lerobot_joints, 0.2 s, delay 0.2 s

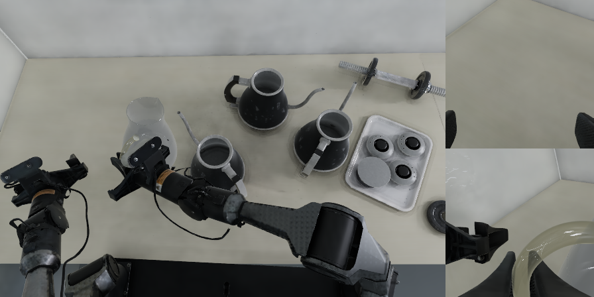R joints 69 117 -84 19 -17 5, 245 261 236, 44 86 -26, 78 -50 -36, 11. L joints 30 55 -19 -6 3 5, 238 441 180, 71 42 -57, 51 -86 0, 98. Camera 4 -2 869, 40 4 -92, 3 -100 -3
{"right_j1.pos": 68.9, "right_j2.pos": 117.2, "right_j3.pos": -83.5, "right_j4.pos": 19.0, "right_j5.pos": -16.5, "right_j6.pos": 4.9, "right_grip.pos": 11, "left_j1.pos": 29.8, "left_j2.pos": 54.8, "left_j3.pos": -18.6, "left_j4.pos": -5.6, "left_j5.pos": 3.1, "left_j6.pos": 5.4, "left_grip.pos": 98}

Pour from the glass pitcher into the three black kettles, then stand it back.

{"right_j1.pos": 69.2, "right_j2.pos": 123.1, "right_j3.pos": -87.0, "right_j4.pos": 19.3, "right_j5.pos": -23.7, "right_j6.pos": -5.6, "right_grip.pos": 0, "left_j1.pos": 29.8, "left_j2.pos": 54.8, "left_j3.pos": -18.6, "left_j4.pos": -5.6, "left_j5.pos": 3.1, "left_j6.pos": 5.4, "left_grip.pos": 99}
